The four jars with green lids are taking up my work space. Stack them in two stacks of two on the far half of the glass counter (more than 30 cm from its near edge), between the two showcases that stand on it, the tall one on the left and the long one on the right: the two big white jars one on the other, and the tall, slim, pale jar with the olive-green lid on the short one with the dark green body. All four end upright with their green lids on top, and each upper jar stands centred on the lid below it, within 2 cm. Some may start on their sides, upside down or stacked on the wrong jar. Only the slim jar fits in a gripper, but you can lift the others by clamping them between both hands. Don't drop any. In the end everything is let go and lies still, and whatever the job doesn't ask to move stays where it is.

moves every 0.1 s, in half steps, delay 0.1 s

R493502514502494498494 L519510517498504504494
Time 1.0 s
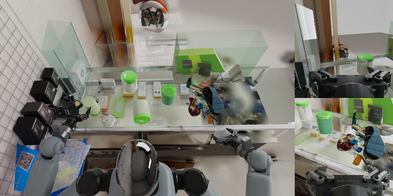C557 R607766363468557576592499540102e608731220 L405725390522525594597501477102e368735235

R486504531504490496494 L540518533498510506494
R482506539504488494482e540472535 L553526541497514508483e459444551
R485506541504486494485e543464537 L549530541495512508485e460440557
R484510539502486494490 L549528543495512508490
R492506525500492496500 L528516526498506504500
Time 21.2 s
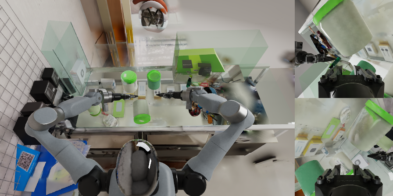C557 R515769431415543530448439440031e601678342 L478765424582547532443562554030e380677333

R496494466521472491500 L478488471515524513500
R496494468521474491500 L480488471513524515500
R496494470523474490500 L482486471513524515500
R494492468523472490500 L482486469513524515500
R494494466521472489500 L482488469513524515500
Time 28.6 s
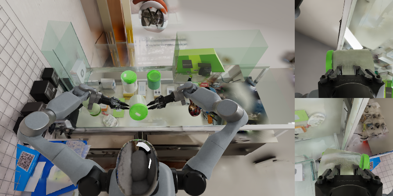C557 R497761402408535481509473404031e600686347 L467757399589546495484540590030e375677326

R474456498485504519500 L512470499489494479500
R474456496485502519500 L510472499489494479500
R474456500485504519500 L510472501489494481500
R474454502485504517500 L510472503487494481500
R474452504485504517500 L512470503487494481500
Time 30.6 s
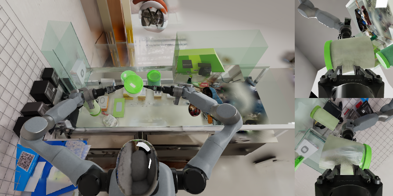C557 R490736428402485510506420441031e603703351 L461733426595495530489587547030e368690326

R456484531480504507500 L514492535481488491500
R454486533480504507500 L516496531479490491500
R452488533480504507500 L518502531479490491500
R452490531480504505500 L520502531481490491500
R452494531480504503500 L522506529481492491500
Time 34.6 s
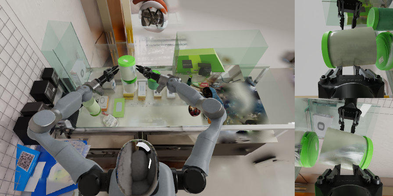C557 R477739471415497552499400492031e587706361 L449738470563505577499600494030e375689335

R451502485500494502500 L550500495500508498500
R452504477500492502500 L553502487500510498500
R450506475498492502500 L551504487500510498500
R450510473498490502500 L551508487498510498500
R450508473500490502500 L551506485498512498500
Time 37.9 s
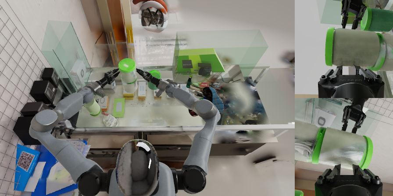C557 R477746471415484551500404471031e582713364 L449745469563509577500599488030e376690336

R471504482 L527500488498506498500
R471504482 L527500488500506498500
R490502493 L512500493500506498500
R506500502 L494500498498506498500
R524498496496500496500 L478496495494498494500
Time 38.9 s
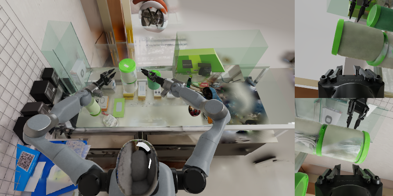C557 R487745468417497556490402480031e592704358 L441743466553511584515596478030e370690329

R526486472487510489500 L496490470482476477500
R524486472487508489500 L498488470484476477500
R524488472489508491500 L496492468484476477500
R526486474493508490500 L494490468486478475500
R528490472493504492507 L490492469486478475507
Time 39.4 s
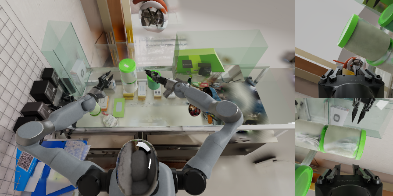C557 R495741462423512563479403492031e601693349 L437740460534515593541587471030e365690321

R528488472496504496507 L486496467486476475507
R532492472498502498520 L486496465488476475520
R532494470498500500517 L482500463488476475517
R538494469500498502526 L475504460490476473527e480530473
R538492469502498504519 L475504458492476472519e480532473
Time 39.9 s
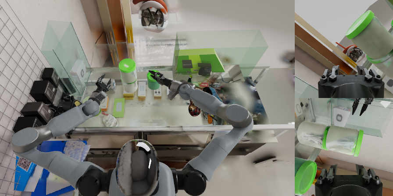C557 R503738456424515564476403494053e608689341 L431740452515521597566571474052e361694314

R542492469504498506528 L473516456490476473528
R542492467504496506520 L473514456490478475519
R546494467504496506528 L469514456490476475528
R546492467504496506519 L469514454492474474519
R546492465502498504514 L473514454490476475514
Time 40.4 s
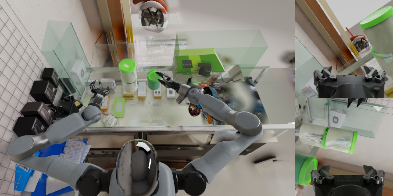C557 R514736448422509562481402489092e617691332 L421742442498527596585551488092e357700308

R546490465502500502505 L475514454488476473505
R544488463500502500500 L473506456490476475500
R546488463 L475504456490476477500
R546486461498502500500 L477504453490474475500
R550486463498504498500 L479502455490474475500
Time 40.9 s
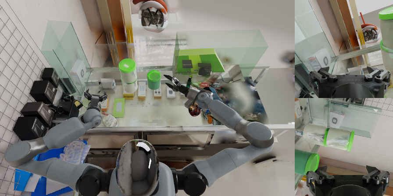C557 R526733439422508562481402489101e625694318 L413746430483540590596529506101e355703303

R549484459498504498500 L477502453490474477500
R551482457498504498500 L475502452490474477500
R549484459 L479504453493478478500
R540484465e522542438 L483502461495482482500
R532488472500502500500e517540449 L488502469495484484500
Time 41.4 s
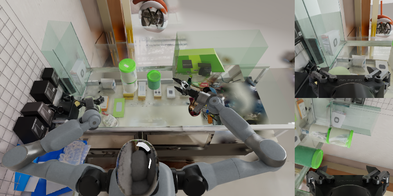C557 R539730429424511564479403491101e633700301 L406749418472552581596511526101e354704300

R521488481 L493498480497490490500
R515488483 L493498484499492492500
R515490485 L493500484499492492500
R513492487 L495500486500494494500
R509492487 L495500488500494494500
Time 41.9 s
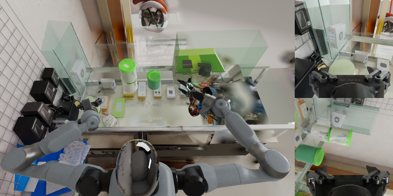C557 R545728425425511565479403492101e635707293 L404749413470557577594504534101e354705298

R507494490 L495500490500494494500
R507494491 L495498492
R506494494500500502500 L497498492502496496500
R506494494 L497500492
R503496492 L498500494500498496500
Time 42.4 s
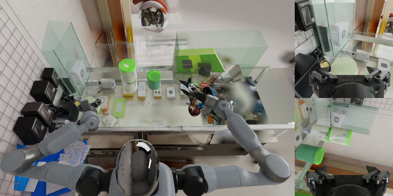C557 R547727423425510565479402492101e636709290 L403750410469558575593501538101e354706297

R504496494 L498500494e500490496
R500496496 Le502488498
R498496498
R498498498
hold
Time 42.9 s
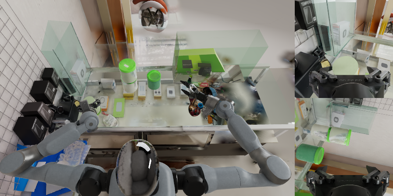C557 R548727422425510565480402492101e636711288 L402749409469558575592500538101e353705295

R496498498
hold
hold
hold
hold
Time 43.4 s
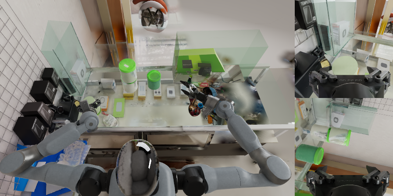C557 R548727422425510565480402492101e636711288 L402750409469559575592500538101e353705296

L490518505502496502500
L481536509506494504500
L483560517508498505500
L488568525510500505500
L493550512
L491548513506498506500
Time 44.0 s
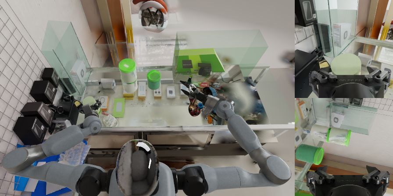C557 R548727422425510565480402492101e636711288 L399760413466552579592499540101e354706298

L491554521516500507500
L491570511514498507500
L493558509515496509500
L494544506513496509500
L494540502510494507500
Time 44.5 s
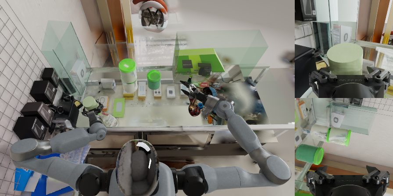C557 R548727422425510565480402492101e636711289 L399771417462537585591498541101e357705309

L494530502509494507500
L496526502509496507500
L494514502504498504460
L494510498500498502460
L496490500500498500469
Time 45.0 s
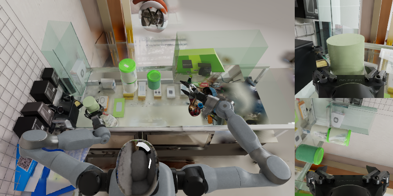C557 R548727422425510565480402492101e636711289 L398777417458530586590499544089e361705319

L498478502500500500474e488514477
L500456504502500500474e482512463
L502442502502500500474
L502458502
L502480504
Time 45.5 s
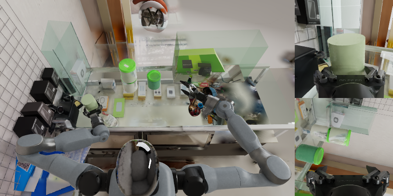C557 R548727422425510565480402492101e636711289 L398769417457530585589500545087e358706313

L500496502
L500496502
L500496502
L500496502
L500496502
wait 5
L486474501500504504490
L474450502501506508490
L478444501499510518490
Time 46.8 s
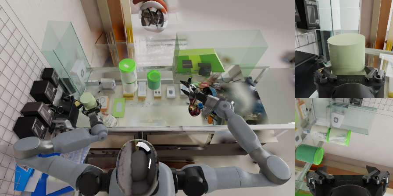C557 R548727422425510565480402492101e636711289 L396765418458529586590502543087e357707308

L490448503498518526490
L496458500498520528490
L500466500500518530490
L508474501498520530490
L510478501496520530490
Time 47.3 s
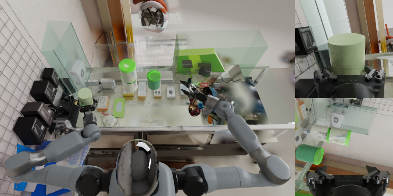C557 R548727422425510565480402492101e636711289 L394753419466520592592526528087e352712292

L510478501498518530490
L514480503498518530490
L516484503498520530490
L518480503498520530490
L516480501498518530490
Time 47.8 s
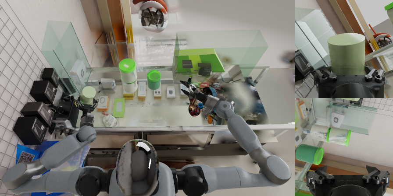C557 R548727422425510565480402492101e636711289 L398748420479514597584553510087e352720281

L518478503500518530490
L520482503498518530490
L520486503496518530490
L520482505498518530490
L520484505498516532490
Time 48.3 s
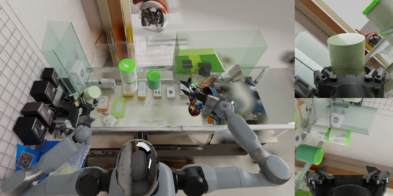C557 R548727422425510565480402492101e636711289 L404743420493512599565576496087e352724274

L520484505498516532490
L524484504496518532490
L524484504496516532490
L524482504498516532490
L530482504498518532490
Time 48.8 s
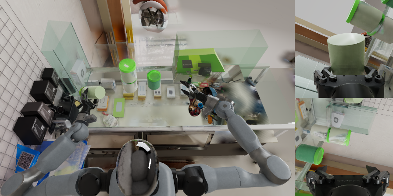C557 R548727422425510565480402492101e636711289 L411739421505514599537592485087e352724273

L530480506498518532490
L534478506498516532490
L534480506498516532490
L538480506498518532490
L539478508498516532490
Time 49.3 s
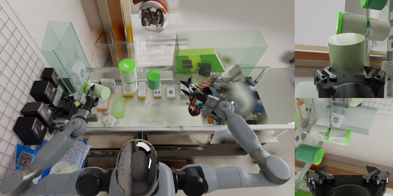C557 R548727422425510565480402492101e636711289 L420735422516520597504598479087e352722277

L539474510498514534490
L543472509498516534490
L543472509500516534490
L543474511500514534490
L547476513500514534490
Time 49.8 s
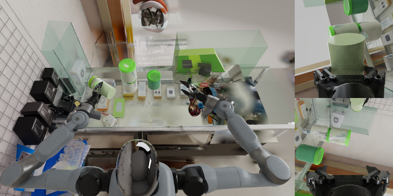C557 R548727422425510565480402492101e636711289 L430731423521528593470593479087e352716287

L547472513500514534490
L547474513502514534490
L551472515502514534490
L553478517502512536490
L553474521504512536490e525456571
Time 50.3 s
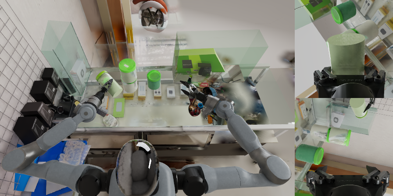C557 R548727422425510565480402492101e636711289 L442726426523536591440578484087e355705301

L556480522504510536490e531456570
L558482524504510534490
L564486526506510536490
L560482530510508535490
L537494518503504520490
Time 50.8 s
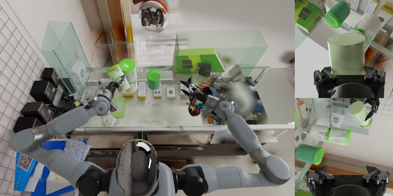C557 R548727422425510565480402492101e636711289 L457721432519537591416554495087e364692319

L535496522505502518490
L548496533510504525490
L548498525507506522490
L538506530509502519490
L547508539513500521490
